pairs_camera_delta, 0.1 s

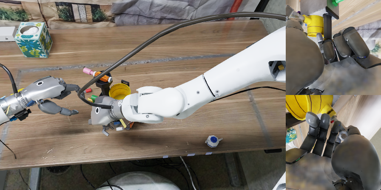R -125 102 826, -9 66 75, -91 -36 20, 24, tips -73 146 234, -74 182 232, -92 134 186, -105 129 163, -107 127 139. L -216 32 794, 51 40 76, 36 -90 23, 39, tips -74 136 220, -73 187 221, -36 153 135, -15 153 131, 1 157 123. Camera 876, 0 -55 -84

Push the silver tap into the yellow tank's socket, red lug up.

R: position x=+3 y=-8 z=+5 rotation rx=+0.7 ry=+0.7 rz=+0.8 grip=-24 index index_x=+0 index_y=+0 index_z=+0 ring ring_x=+0 ring_y=+0 ring_z=+0 | L: position x=+0 y=+0 z=+0 grip=+2 thumb thumb_x=+0 thumb_y=+0 thumb_z=+0 index index_x=+0 index_y=-1 index_z=+0 middle middle_x=+0 middle_y=+0 middle_z=+0 little little_x=+0 little_y=+0 little_z=+0
